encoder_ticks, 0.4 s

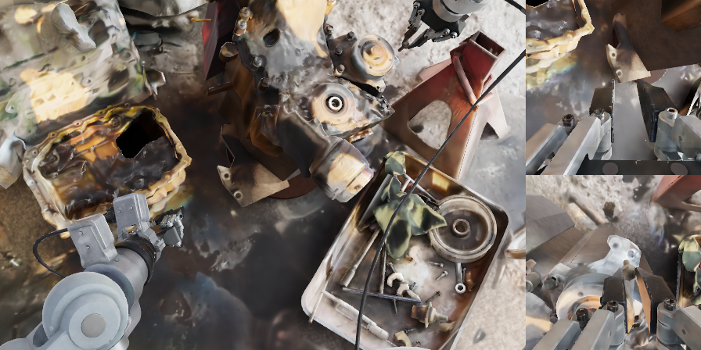R joints -127 -51 41 60 -155 -39 25, 607 -447 367, 24 18 -96, -77 -57 -30, 13. L joints 36 -41 28 -121 -98 19 -47, 449 36 327, 57 -42 -70, -18 -90 39, 19. Camera 104 6 1195, 38 -13 -92, -33 -94 0
599,1473,2517,2730,283,1608,2337,13,2454,1584,2365,670,928,2265,1514,19

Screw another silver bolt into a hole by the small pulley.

566,1466,2523,2716,278,1614,2317,0,2476,1602,2342,690,839,2246,1484,20
